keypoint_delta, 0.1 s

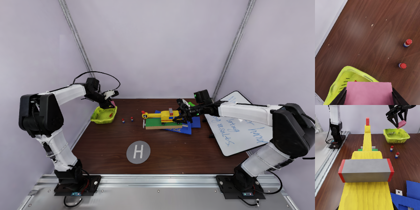R 94 440 437, -94 34 -4, -4 2 100, 44. L -342 487 620, 36 81 46, 49 26 -83, 54. Camera 651, 0 63 78, 100 1 0

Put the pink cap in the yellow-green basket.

R499499499498502542501500455 L465528504463495540503513470
